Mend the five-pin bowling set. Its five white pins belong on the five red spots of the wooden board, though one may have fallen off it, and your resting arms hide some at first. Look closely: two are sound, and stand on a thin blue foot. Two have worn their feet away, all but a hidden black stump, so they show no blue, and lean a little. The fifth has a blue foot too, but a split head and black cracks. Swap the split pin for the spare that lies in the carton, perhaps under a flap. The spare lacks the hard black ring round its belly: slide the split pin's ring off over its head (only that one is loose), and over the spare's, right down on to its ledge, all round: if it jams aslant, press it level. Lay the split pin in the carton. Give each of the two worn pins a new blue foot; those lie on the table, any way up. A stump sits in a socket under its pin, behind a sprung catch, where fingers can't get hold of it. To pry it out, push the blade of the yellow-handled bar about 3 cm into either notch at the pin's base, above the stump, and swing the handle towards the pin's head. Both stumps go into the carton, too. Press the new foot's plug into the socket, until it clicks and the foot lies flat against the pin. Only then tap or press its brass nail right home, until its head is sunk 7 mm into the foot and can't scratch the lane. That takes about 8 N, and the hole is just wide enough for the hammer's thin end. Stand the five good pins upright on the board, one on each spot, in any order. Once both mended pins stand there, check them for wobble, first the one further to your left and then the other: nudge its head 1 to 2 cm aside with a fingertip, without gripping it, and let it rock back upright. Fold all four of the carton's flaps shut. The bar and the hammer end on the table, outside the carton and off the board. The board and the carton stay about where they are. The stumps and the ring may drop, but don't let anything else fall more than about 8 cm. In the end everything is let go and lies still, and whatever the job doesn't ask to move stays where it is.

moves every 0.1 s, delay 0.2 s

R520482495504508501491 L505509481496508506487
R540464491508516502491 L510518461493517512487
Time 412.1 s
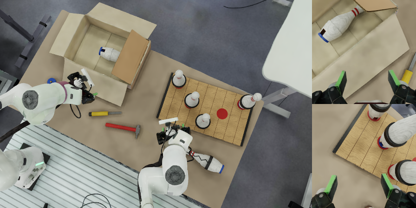C581 R515791270503583555597484517083e505685133 L420787318539585535551512415083e320684225

R551454486510519502484 L514520451490520512475
R544459486510518503492 L513519457491520510484
R539465490510515503487 L510519463491518508477
R535469491509513503494 L511515467492515507484
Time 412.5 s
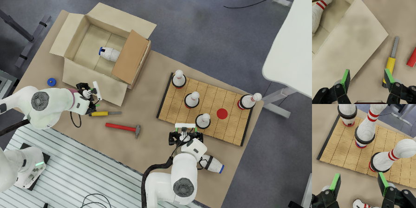C581 R534774266515575564599489490065e501687123 L424796300530594515523508403062e321684227

R523479493506509502492 L507510477494511505489
R516486496504506501500 L504507485496507503500
R506495499502503501500 L502503495498503501500
R501498500
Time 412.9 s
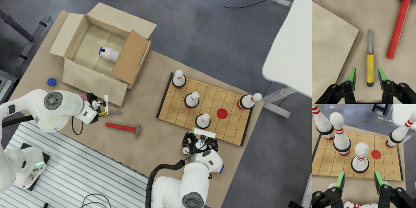C581 R545765263523569568597494475056e498688117 L427801289524597502506501400042e324684230

hold
hold
hold
hold
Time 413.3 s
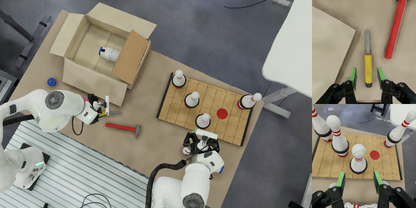C581 R545764263523569569596494474056e498688120 L428801289524597501505500400042e325684231

R503508511 L504510499
R506517522 L508519498
R507517524 L509520499
R507512521 L507514500
R504507515 L504509500
R504510515 L503510499
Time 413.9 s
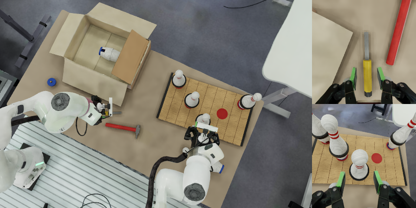C581 R547770271523569569596494474056e501686130 L430808288523597501505500400042e330684234

R504509512 L503508500
R503505509 L502506500
R502504507 L502505500
R503505508 L502506500
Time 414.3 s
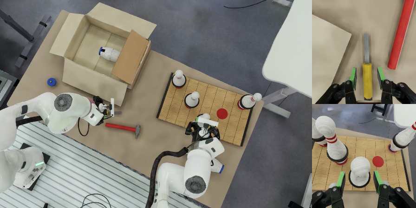C581 R548774275523569569596494474056e503685136 L431811288524597501505500400042e333684235

R503505508 L502505500
R502504507 L502504500
R502504507 L502504500
R503504507 L502505500
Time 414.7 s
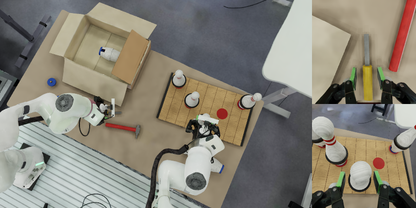C581 R549776278523569569596494474056e505685140 L432813288523597501505500400042e335685236

R502503505 L502503500
R501501502500500500460 L501501500500500499460
R500500501500500500460 L501499500500500499460
R500500501500500500460 L500499500500500500461
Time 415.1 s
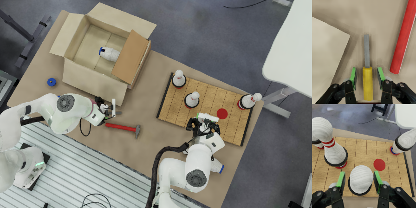C581 R550777279523569569596494474054e505685142 L432815288524597501505500400040e336685236

R500500500500499499460 L500500500500500500469
R501500500500499499466 L500500500500500500478
R501500500500500500474 L500500500500500500480
R501500500500500500474 L500500500500500500480
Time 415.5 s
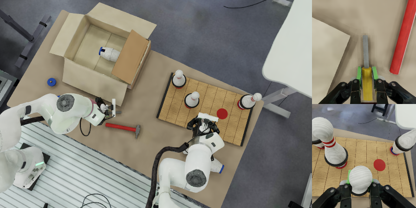C581 R550777280523569569596494474026e505685142 L432815288524597501505500400020e336685236

R500500500500500500474 L500500500500500500480
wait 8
R496482493 L499474504500498499490
R492464486 L499449508500495498490
R479456491500500504490 L496445512497484493490
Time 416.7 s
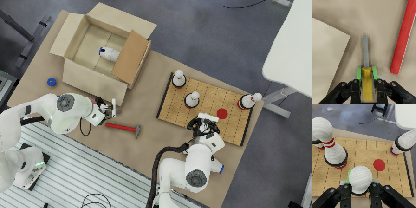C581 R550776279523569569596494474026e504685139 L433812289525597501507500400020e333684235

R469465500500500507490 L495465514495474488490
R462480517501500510490 L497481518493472485490
R463484523501501511490 L498475519492473485490
R460487525501501512490 L498466519490474484490
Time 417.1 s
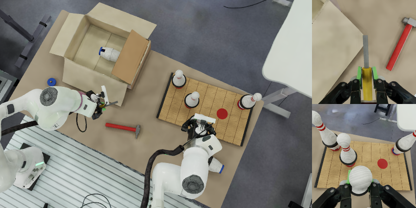C581 R538761279517570569597502474026e501686130 L432795296538592506538490408020e321684230

R461487526502501512490 L497469519489474484490
R463488527502501512490 L497472519488475484490
R463489529501501512490 L498471520487476483490
R466490532501501514490 L499469520485477482490
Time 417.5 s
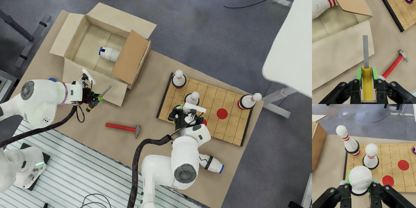C581 R522757289506571570594519473026e503685135 L430781305556582510565464434020e314684227

R467491534501501516490 L498470520484478482490
R471493536501501520490 L499470520483479482490
R472493538501501522490 L499469520482479482490
R474494540501500523490 L499470519481481482490
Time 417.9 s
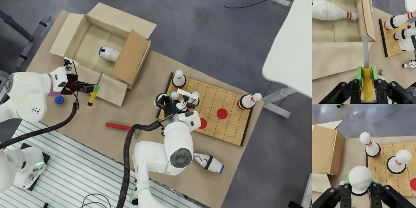C581 R508754303491570571586541471026e505686146 L429768314572568515569434471020e308685228

R475495541501500523490 L499469520480482481490
R476496543500500523490 L499469520479484480490
R477495544500500523490 L498469520479485480490
R476495544500499523490 L499469520478487480490
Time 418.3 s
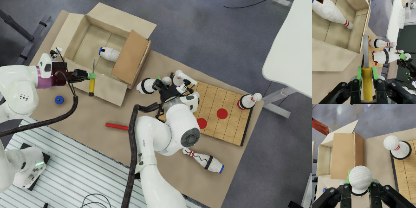C581 R498754319469563571567567469026e507689162 L428755323584552519550414512020e304686230

R477495543500499523490 L499469520477488480490
R477495543499499523490 L499470521476490480490
R476494544498499523490 L499470521476491480490
R476493544497499523490 L504474518477493482490
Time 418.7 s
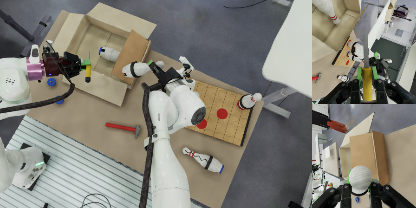C581 R488754337450551570542585468026e508696179 L427742332592532521518415550020e301687232

R477493544497499523490 L508478517479494483490
R480494538498498521490 L518488511489497491490
R482494534499498518490 L525495507498499498490
R488493523499499513490 L523498503
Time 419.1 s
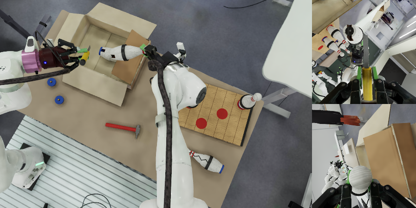C581 R479754354435536566514592464026e510708195 L430733339596517522495431572020e303687235

R491492516499499508490 L514498504
R495493506499499504490 L503499502
R499494502
R500496499
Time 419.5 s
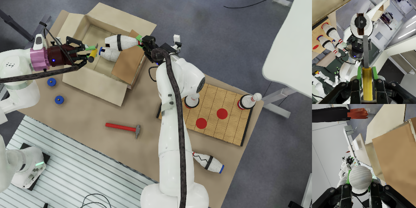C581 R475753361430529565503593462026e512716203 L437732339596518523496431572020e309685238

R499495499
R499495499
R499497500
hold
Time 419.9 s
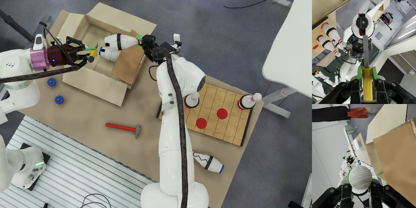C581 R475752361429529565503592462026e512717203 L437732339596518523496431572020e309685238

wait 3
L508499499
L515499498
L518500498
L513501499
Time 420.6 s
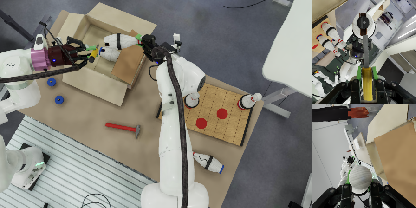C581 R475752361429528565502592462026e512716203 L440732339596517522496431572020e310685238

L506500499
L504500500
L506501501
L508501501
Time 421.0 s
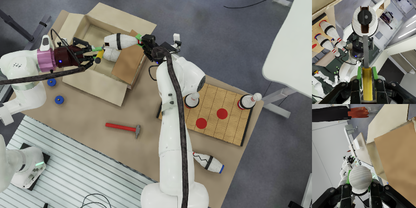C581 R475752361429528565502592462026e512717203 L443732338596517522496431572020e314685239

L508501501
L507500501
L505500501
L503501501
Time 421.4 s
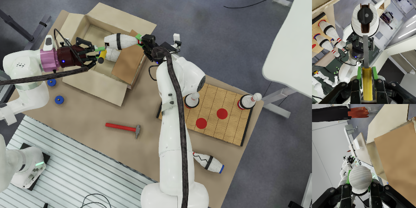C581 R475752361429528565502592462026e512717203 L446732338596517522496431572020e316685240

hold
hold
hold
hold
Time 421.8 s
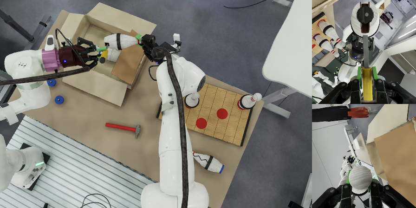C581 R475752361429528565502592462026e512717203 L447732339596517522496431572020e317685240

L499500501
L499502503
L500504505
L501504504
L501504504
L501504504
L501503503
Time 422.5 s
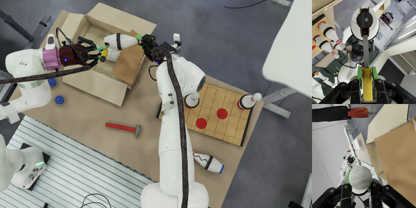C581 R475752361429528565502592462026e512717203 L447734340596518523496431572020e319684240

L502503503
L501503504
L501504504
L500504504
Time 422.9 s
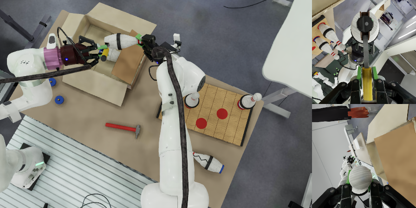C581 R475752361429528565502592462026e512717203 L448736342596518523496431572020e321684241

L500504503
L500503503
L501503503
L501504504
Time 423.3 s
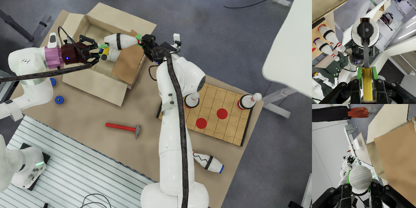C581 R475752361429528565502592462026e512717203 L447737343596518523496431572020e322685242

L500504504
L500504504
L500503503
L501504503
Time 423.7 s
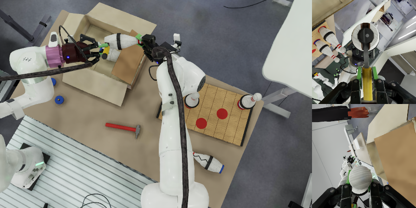C581 R475752361429528565502592462026e512717203 L447739345596518523496431572020e324685242

L501502501
hold
hold
hold
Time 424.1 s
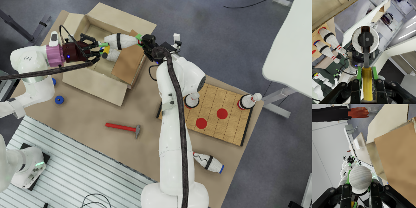C581 R475752361429528565502592462026e512717203 L447740346596518523496431572020e325685242

L505500500500493508490
L509500501499484517490
L508498499499481520490
L503498499499485516490
L490503502499494507490
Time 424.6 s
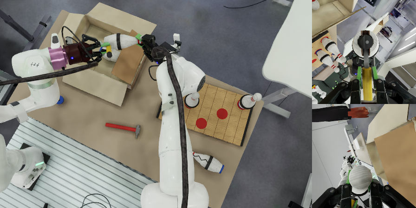C581 R475752361429528565502592462026e512717203 L450740346585535539496430571020e326684241

L482502502
R502500500 L475498498500507492490
L474496496501513487490
L479498498501512488490
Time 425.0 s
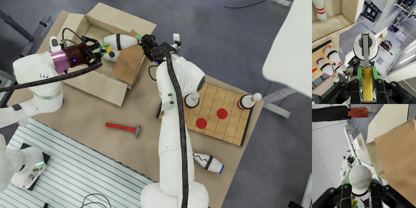C581 R475752361429528565502592462026e512717203 L445740346583538541496431572020e324684240

L485501499500507493490
L498501497500502498490
hold
hold
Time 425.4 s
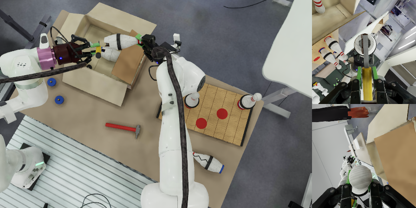C581 R475752361429528565502592462026e512717203 L439740345591527531496431572020e316685240

hold
hold
hold
hold
hold
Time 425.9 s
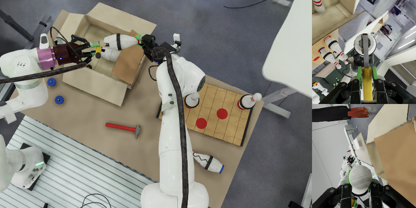C581 R475752361429528565502592462026e512716203 L438740345591527531496431572020e315685239

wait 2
L487512489503501507490
L474524479505502515490
L472537465507503523490
L481542460509505529490
L488548459508505531490
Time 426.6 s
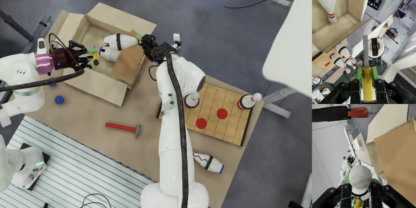C581 R475752361429528565502592462026e512716203 L430749338585542531512426566020e311685236

L492529476504503519490
L487531475504504520490
L486539467506508526490
L483553456505508533490
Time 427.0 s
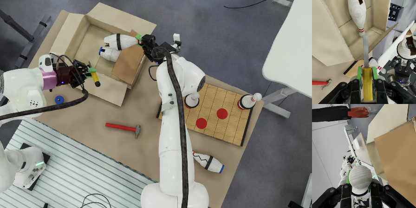C581 R475752361429528565502592462026e512716203 L427763325570564531541428556020e312685226

L482548460504509532490
L483545461503510531490
L483547461502510531490
L484547461502511530490
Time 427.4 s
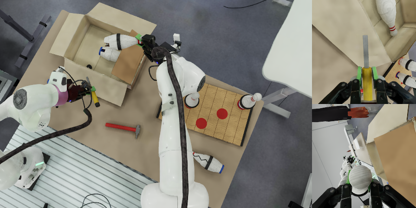C581 R475752361429528565502592462026e512716203 L420785306538588528578454541020e319685214

L485545465500511530490
L487543468498511530490
L492534480498507519490
L497525490499502508490
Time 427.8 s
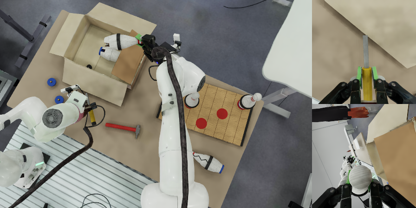C581 R475752361429528565502592462026e512716203 L413804290501597525597493524020e327685212

L496518498
L498515499
L501509501
L499508502
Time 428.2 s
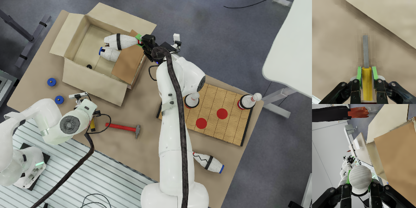C581 R475752361429528565502592462026e512716203 L413812286495597524598500522020e332685217

L500505501500499500522
L499503501500499500522
L499502501500500500522
L499502501500500500515
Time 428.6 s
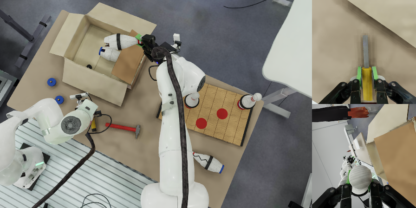C581 R475752361429528565502592462026e512716203 L413813287495597524597499522028e333685218

L499502501500499501507
L498501501
L500501500
hold
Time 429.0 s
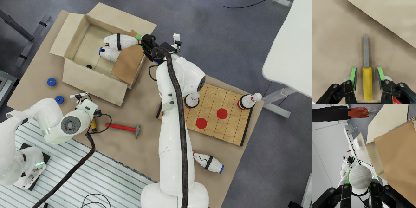C581 R475752361429528565502592462026e512716203 L412814287494597524597500523042e333685219

hold
hold
hold
hold
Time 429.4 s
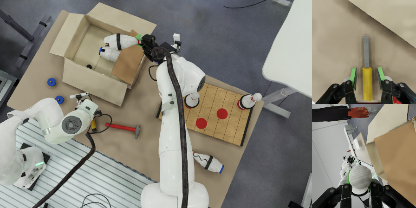C581 R475752361429528565502592462026e512716203 L413814287494597524597500523042e332685217

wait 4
L488481505498498499500
L476463511496495498500
L456465518493491497509
L446484519491488496509
L443499524490488495513
L445494526491488495507
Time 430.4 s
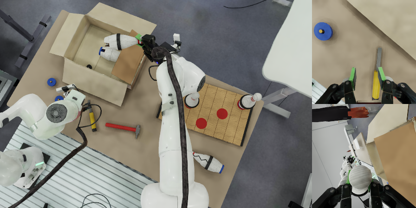C581 R475752361429528565502592462026e512716203 L397803294494599514593500536051e325686210

L452491520493489496510
L458493517494491497505
L472497511496494498505
L482497507497497498500
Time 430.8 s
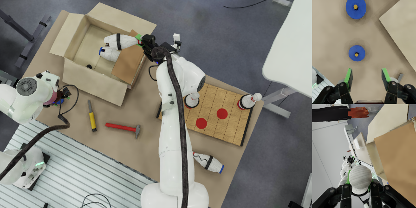C581 R475752361429528565502592462026e512716203 L375801304498600503585500552063e321686208

L495498502
hold
hold
hold
